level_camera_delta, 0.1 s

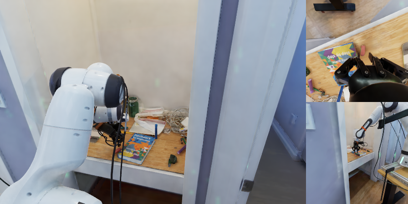R -238 703 881, 0 100 -1, -81 1 59, 39. Camera 766, -1 43 90, 100 1 0

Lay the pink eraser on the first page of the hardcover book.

R497528503501503501499
